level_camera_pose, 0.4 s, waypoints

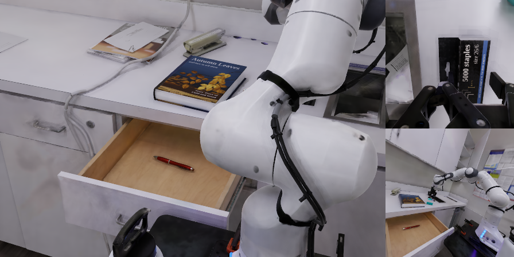R 314 703 1329, 1 100 0, -94 1 35, 58. Camera 736, 0 54 84, 100 0 0
R579676582501600500406501535058

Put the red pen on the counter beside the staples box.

R570653575500600503404499529058
